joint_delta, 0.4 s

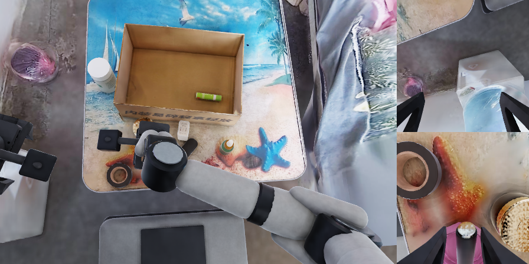R joints -18 22 -62 -111 -30 69 -55, 349 41 41, 3 25 -97, 99 -13 0, 36. L joints -56 83 -75 -125 -15 15 -60, 327 266 176, 0 0 -100, -94 35 0, 80. Camera 222 -35 737, 24 -7 -97, -7 -100 5

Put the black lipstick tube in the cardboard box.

R500499500502499501501474 L500500500500500500500499
